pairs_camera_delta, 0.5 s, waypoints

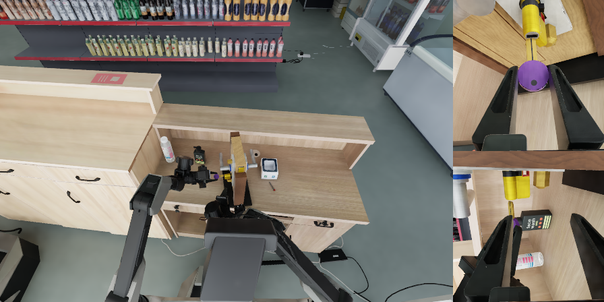R -2 198 950, 21 -55 80, 9 83 55, 47. L -54 124 998, 87 1 49, 9 98 -19, 25. Camera 1013, 0 -65 -76

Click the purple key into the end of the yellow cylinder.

R: position x=+0 y=+0 z=+0 grip=+1 | L: position x=+5 y=+1 z=+2 rotation rx=+0.3 ry=+0.3 rz=-0.3 grip=-25
